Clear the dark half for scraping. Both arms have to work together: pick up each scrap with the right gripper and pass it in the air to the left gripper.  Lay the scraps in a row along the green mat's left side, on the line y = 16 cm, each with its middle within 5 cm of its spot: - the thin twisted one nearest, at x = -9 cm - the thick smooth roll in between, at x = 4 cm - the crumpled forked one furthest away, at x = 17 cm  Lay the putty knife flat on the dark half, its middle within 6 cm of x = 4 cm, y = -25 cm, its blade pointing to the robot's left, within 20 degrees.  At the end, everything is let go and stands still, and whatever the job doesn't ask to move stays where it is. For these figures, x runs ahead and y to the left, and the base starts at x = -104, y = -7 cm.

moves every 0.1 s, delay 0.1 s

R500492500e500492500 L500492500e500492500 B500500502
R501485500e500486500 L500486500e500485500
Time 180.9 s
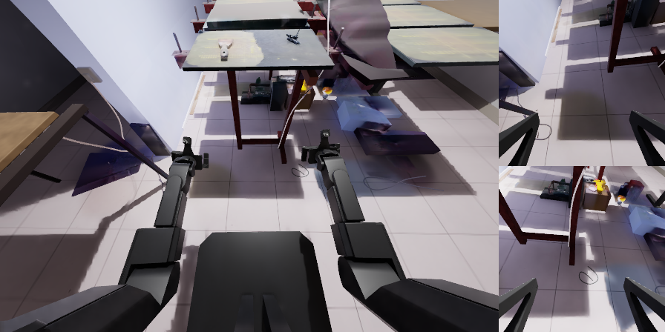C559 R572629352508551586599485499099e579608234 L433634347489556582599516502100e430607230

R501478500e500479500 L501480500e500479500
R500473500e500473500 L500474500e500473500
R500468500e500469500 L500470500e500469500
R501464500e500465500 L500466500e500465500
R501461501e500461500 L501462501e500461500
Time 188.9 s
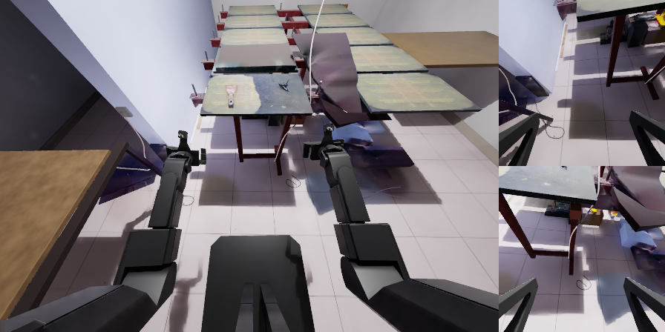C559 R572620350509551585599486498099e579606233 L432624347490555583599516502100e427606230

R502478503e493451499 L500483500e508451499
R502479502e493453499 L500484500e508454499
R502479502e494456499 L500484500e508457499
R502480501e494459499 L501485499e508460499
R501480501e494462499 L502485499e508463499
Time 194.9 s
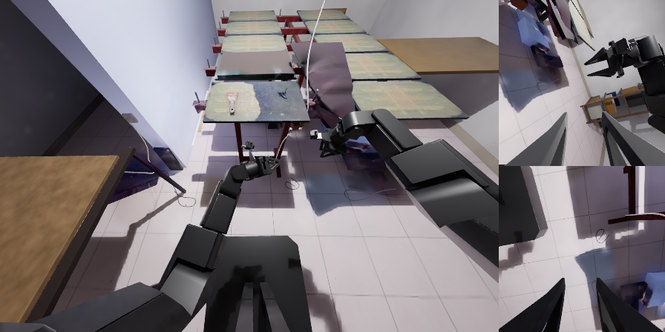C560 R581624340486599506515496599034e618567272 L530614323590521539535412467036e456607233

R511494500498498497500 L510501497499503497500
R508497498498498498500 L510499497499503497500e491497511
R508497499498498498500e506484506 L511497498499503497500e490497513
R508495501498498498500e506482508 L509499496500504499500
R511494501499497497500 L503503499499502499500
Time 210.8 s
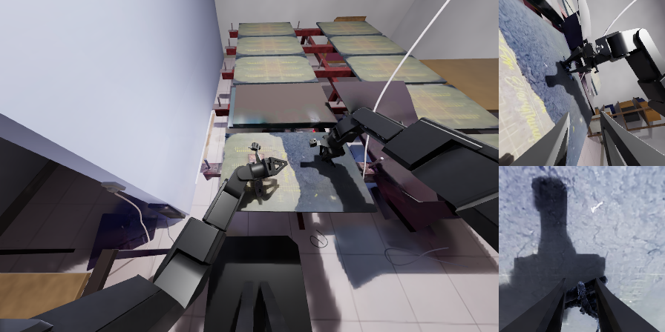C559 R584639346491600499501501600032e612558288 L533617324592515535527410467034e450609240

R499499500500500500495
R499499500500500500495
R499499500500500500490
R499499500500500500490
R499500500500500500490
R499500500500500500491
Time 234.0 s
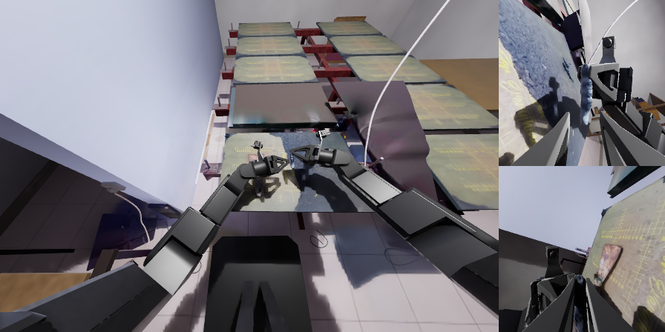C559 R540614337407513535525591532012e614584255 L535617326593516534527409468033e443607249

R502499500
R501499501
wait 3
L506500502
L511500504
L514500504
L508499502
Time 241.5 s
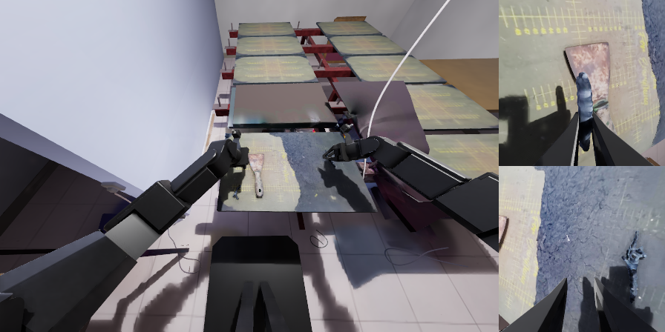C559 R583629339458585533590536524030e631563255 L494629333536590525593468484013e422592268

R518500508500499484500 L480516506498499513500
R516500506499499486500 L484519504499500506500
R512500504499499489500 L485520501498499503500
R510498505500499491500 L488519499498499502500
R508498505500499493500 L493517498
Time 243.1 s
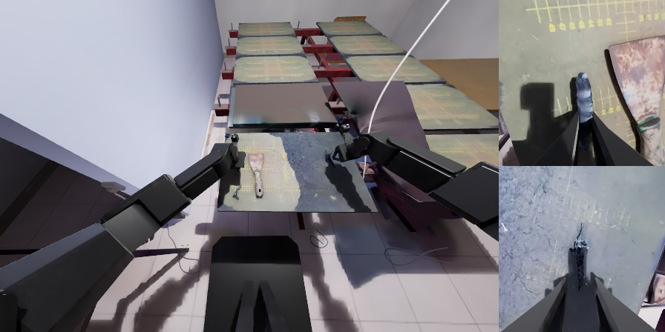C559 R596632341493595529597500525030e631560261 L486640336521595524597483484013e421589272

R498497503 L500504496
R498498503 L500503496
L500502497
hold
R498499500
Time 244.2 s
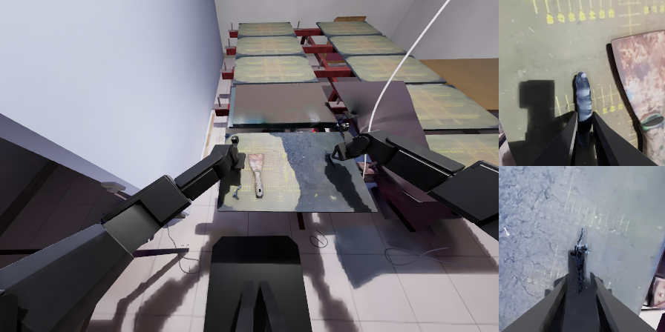C559 R596633343492595531597500525030e630560262 L486641335521595523597482485021e421589272

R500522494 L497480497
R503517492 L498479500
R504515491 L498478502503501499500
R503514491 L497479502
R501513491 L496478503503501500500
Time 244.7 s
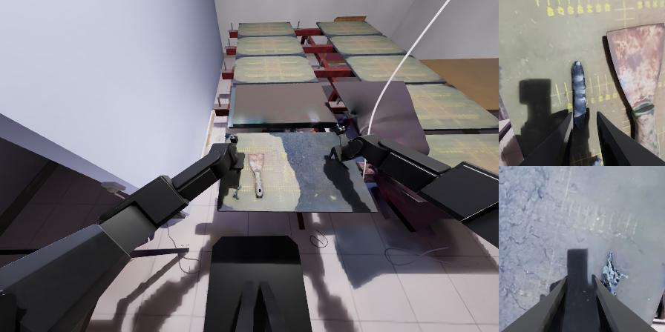C559 R595638344492594532597500524030e628563263 L486637332521596520597481485026e420589272

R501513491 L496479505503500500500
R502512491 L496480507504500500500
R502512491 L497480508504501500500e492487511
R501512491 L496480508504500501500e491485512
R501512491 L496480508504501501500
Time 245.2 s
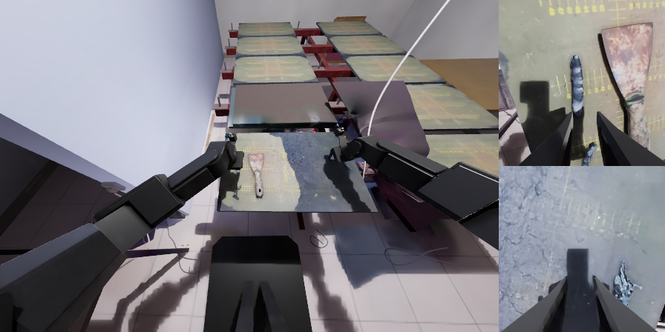C559 R595639344492594532597500524030e627563263 L485633331521596520597481486026e417587272

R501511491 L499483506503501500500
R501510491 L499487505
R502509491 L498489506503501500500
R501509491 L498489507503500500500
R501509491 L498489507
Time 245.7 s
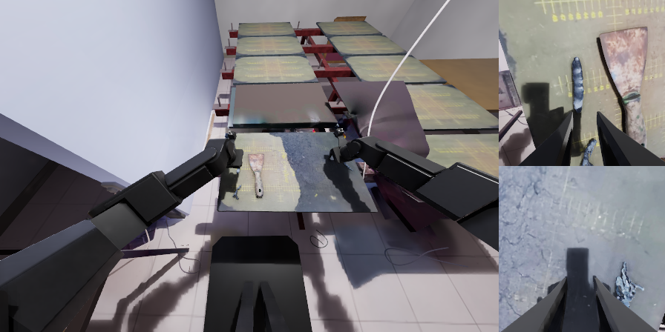C559 R595640344492595532597500524030e627564263 L485631331522595521597481485026e416585274

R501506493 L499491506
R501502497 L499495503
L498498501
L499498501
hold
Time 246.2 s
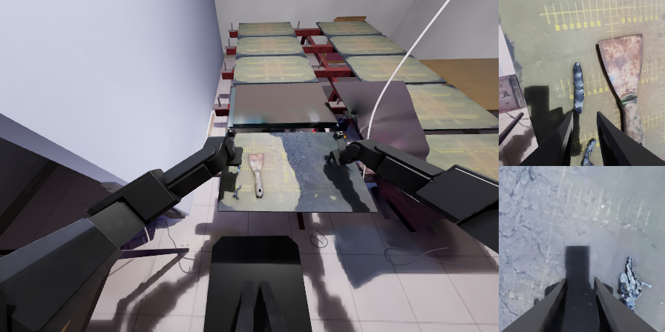C559 R596642342493595530597500524030e628564262 L485629332521595523597482485026e416584274

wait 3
R506481499500498500500
R511464497500496500500
R526466495502491500500
R539477496503487500500
R539489497501491499500
R534497501501495498500
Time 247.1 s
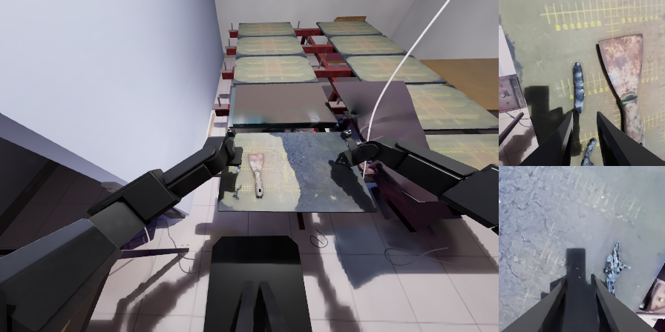C559 R602636337486595527591502540030e633557259 L484629332521595523597482485026e416584274

R524500502501495499500
R522502502501496499500
R519497504
R515497506
R509498507
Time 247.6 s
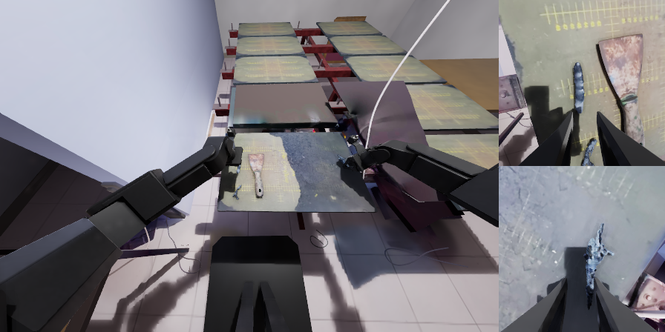C559 R610640335484595525588502547030e634555258 L484629332521595523597482485026e416584275

R507500507
R503500507
R500501507
R497501507
R499501507
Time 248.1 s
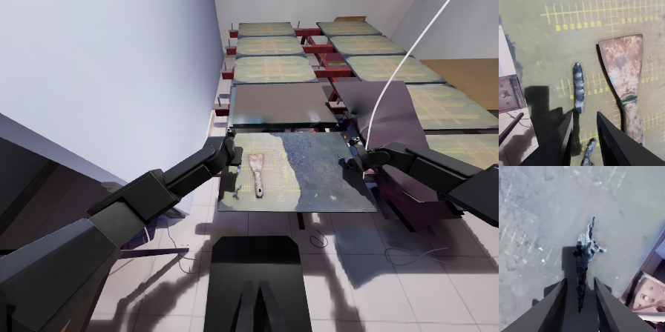C559 R612643335485595526588501547030e634556259 L484629332521595523597482485026e416584275

R499500506
R499500506
R499500506
R499500506
R499500506
R499500506
R499500506
R499500506
R499500506
R499500506
R499500506
R499500506
R499500506
R499500506501500499495
R499500506501500499495
R498500505500501500490
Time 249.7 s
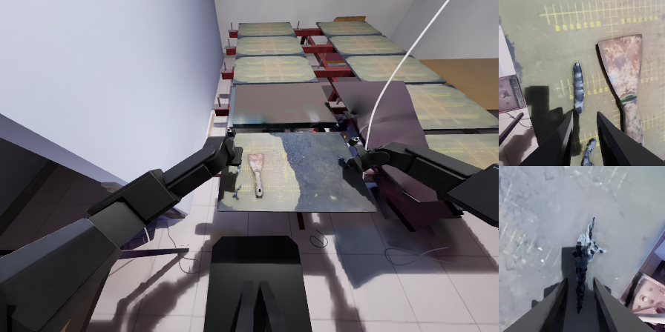C559 R613643336485595527588500548026e634556259 L484629332521595523597482485026e416584275

R497500505500500500490
R496500505500500501490
R497500503500500501491
R497500502500500500492
R497500501500500500494
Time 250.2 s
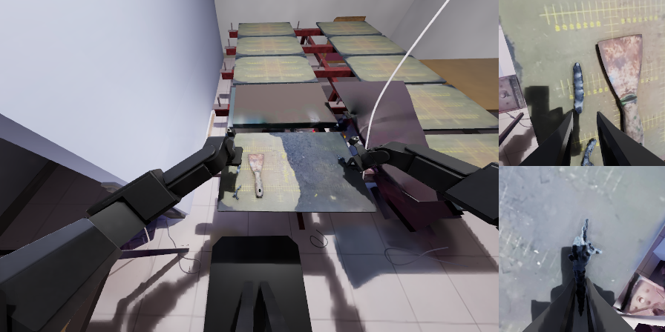C559 R613643337486595527588500547010e633556260 L484629332521595523597482485026e416584275

R496500501500500501495
R497500501500500501495
R497500501500500500495
R497500501500500500505
R497500501
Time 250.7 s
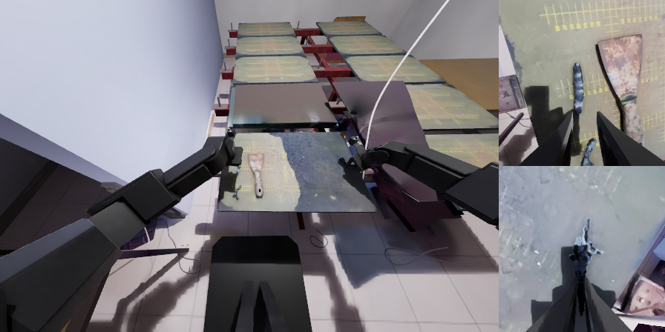C559 R613643337486595527588500547008e633556260 L484629332521595523597482485026e416584275

R497500501
R497500501
R497500501
R497500501
R497500501
R497500501
R497500501
R497500501
R497500501
R497500501
R497500501
R493485501500500502500 L508497501501501496500
R489471501500500503500 L516495502502501491500
R489461502502499504500 L518495501501500489500
R486463504503500510500 L524495500501500486500
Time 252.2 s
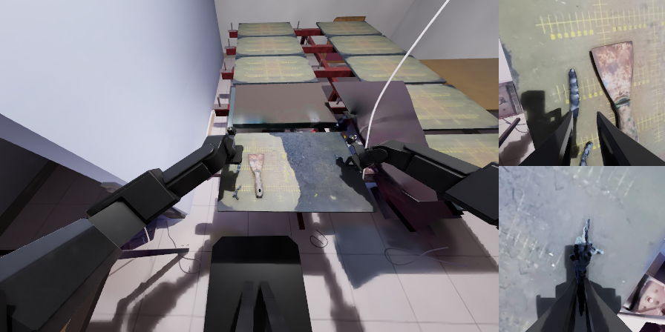C559 R608640336483595524588504547008e634556259 L486627335527593526596477483026e416585274

R481471504502503516500 L531497496500501483500
R472480503502503518500 L531496497500500482505
R467484500501502518500 L529496500501500483505
R477492497500500512500 L518500499499500490500
R474491499501500512500 L517503498498499490500
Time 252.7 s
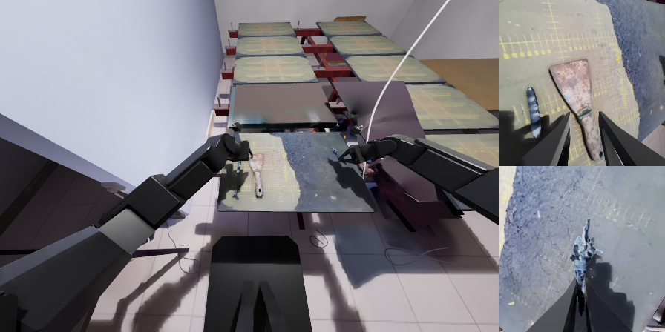C559 R596630337460588527587527542008e635555257 L499622336550581530587455479030e420590270

R470487500501502517500 L522501500500499486500
R478490499501501512500 L517503498499499490500
R475492498500501512500 L518504497498500490500
R470488499501502517500 L521500501499500486500
R477489500501501512500e495513494 L516504499498499490500
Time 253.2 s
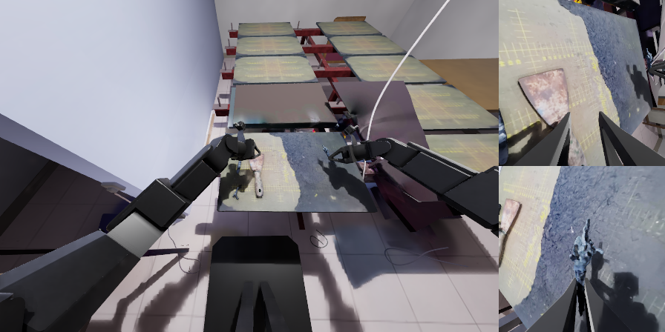C559 R584627338441576528579547539008e633559257 L508618338565569532576440475030e423593267

R475491498500501512500e494515494 L517506498498499490505
R470487500501502517500 L521502500499500486505
R478489499501501512500 L516505499497499490500
R477491499501501512500 L517505499498499490500
R473486500501502517500 L521501501500499486500
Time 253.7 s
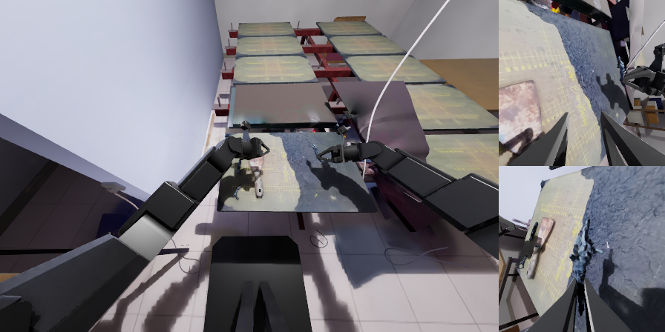C559 R570624337426561530567564537008e629566256 L516616339577555533564428472035e429596265

R479490499501501512500 L516505499497499490500
R476492498500501512500 L518506498497500490500
R474488499500503516500 L520501501499500486500
R481490500501502512500 L515506500497499491500
R479493498501501512500 L515508498497499492506
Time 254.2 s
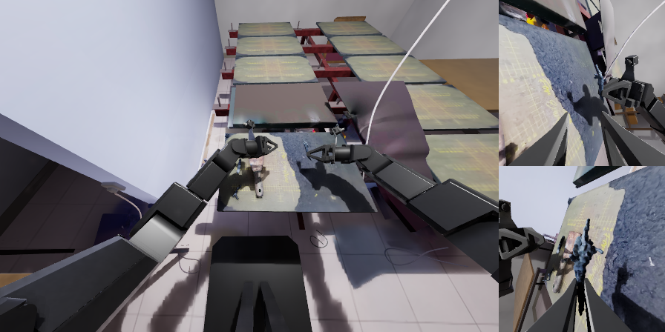C559 R557620338415541532551579535008e624573256 L525612341586537534548418468035e434598265

R483490500501502512500 L515504499498499490506e518507492
R483492501500503512500 L517505500497499489500e520507493
R489495499500502508500e491511495 L513507498497499493500
R493495499500502506500 L508508498497499495500
R496494500500502506500 L506507499497499494500
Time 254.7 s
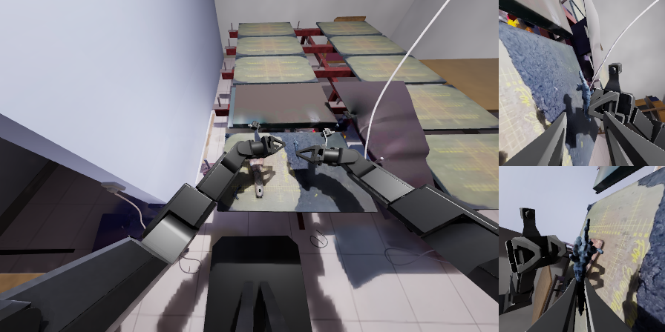C559 R546618337409525534537587534008e619579256 L531611342591525534537414466040e440600264

R494493500500501507500 L509506499497500494500
R495494500501501506500 L509506498497500495500
R497496500500502504500 L507505499497499495500
R499497500500502504500 L506504500498499496500
R498494500501501505500 L507504500498499496500
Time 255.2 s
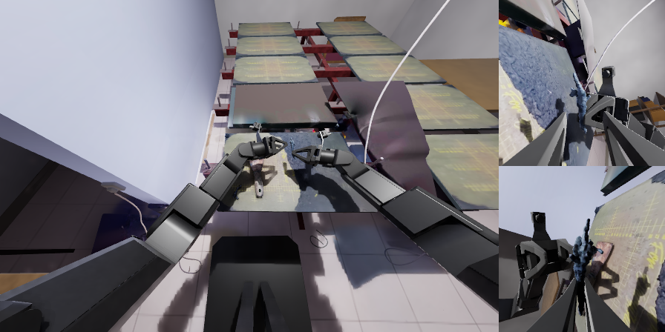C559 R542616337408518535530590533008e616582255 L534611342592519533531411465040e442601264

R497495500500501505500 L508503500497499495500
R500496500500502503500 L506503500497499496500
R504497500 L504503500498499498500
R505497499 L501504499
R505496500 L501504499
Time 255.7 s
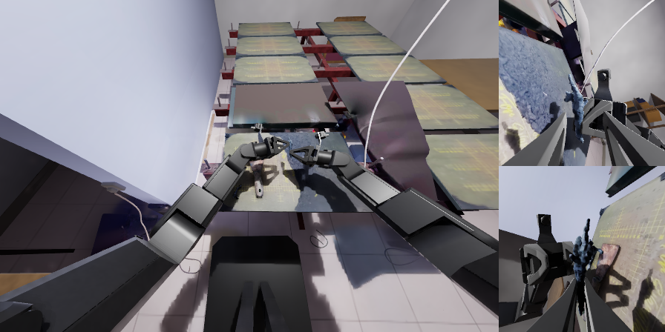C559 R540616337408513536526591532008e614584255 L536610342593515534527410465040e444601264

R505496499 L501504499
R505496500 L501504500
R504498499 L502503499
R503497500 L502502498
R502497499 L501501498
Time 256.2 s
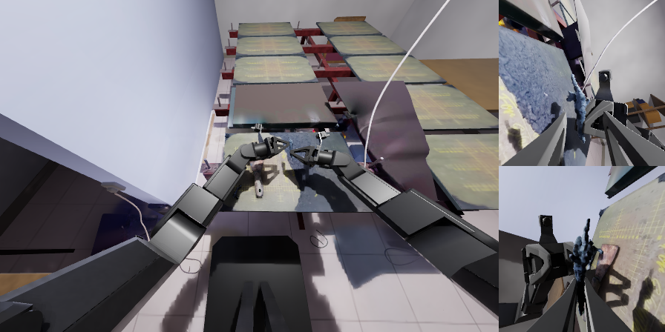C559 R540616337408513536526591532008e614584255 L536611343593515534527410466040e445601264

R502498500 L500502498
R503499500
R503500500
R502499500
R501500500
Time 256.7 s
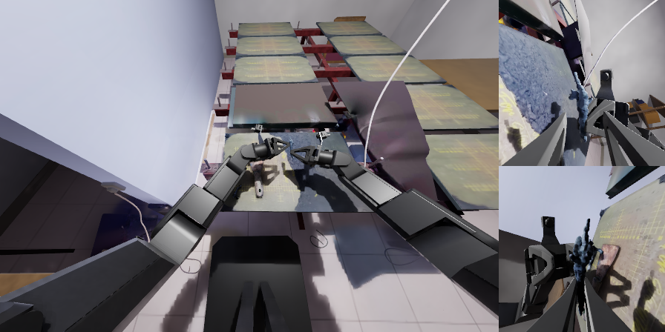C559 R541615337408513536526591533008e615584255 L536611342593515534527410467040e445601264

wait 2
L506501502
L512502503
L515502503
L510499502
L507499503
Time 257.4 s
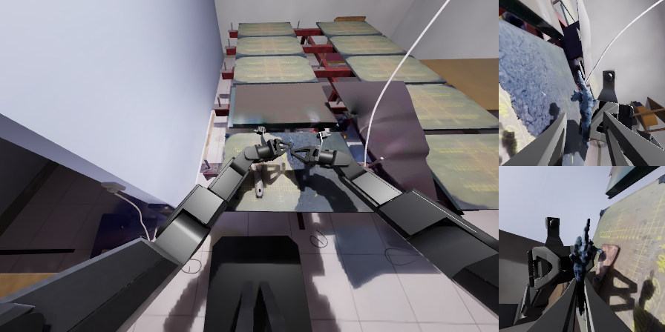C559 R541615337408513536526591533008e615584255 L540614342593514535525408469040e448601264

L507497505
L509497505e502493513
L511496504e501492514
L511497502501503501500
L507499503
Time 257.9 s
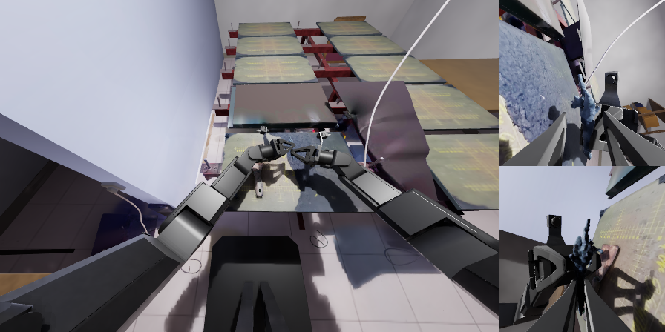C559 R541615337408513536526591533008e615584255 L542614343592514535526409469040e449601266

L506497502
L505495501
L504494501502501501500
L504494501502501501500
L504494500503502501500
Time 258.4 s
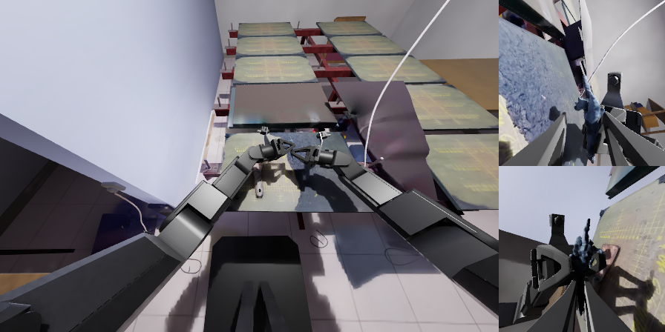C559 R541615337408513536526591533008e615584255 L543615344593515535526408470040e450600267

L503494501
L501496501
hold
hold
hold
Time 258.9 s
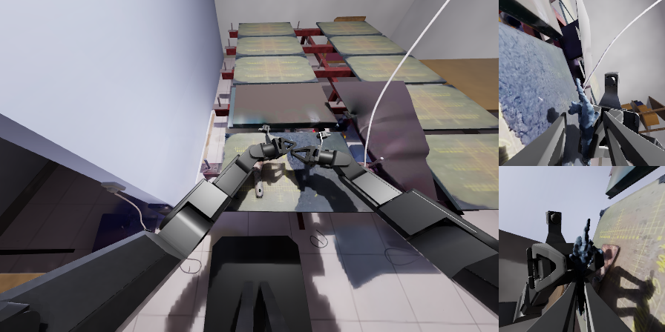C559 R541615337408513536526591533008e615584255 L544614344593514534526409468040e450599268

L500500500500500500495
L500500500500500500495
L500500500500500500490
L500499500500500500490
L500499500500500500490
L500499500500500500490
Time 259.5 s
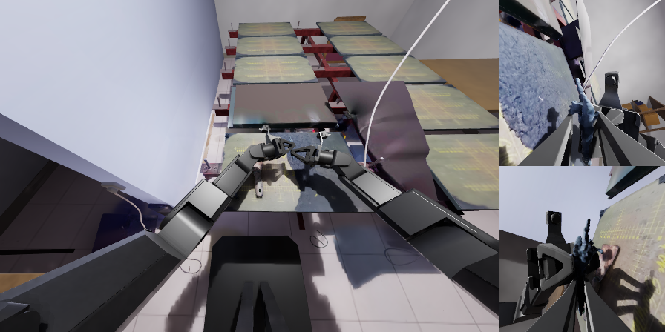C559 R541615337408513536526591533008e615584255 L544614344593514534526409468025e450599268

L500500500500500500490
L500500500500500500490
L500500500500500500493
L500499500500500500494
L500500500500500500495
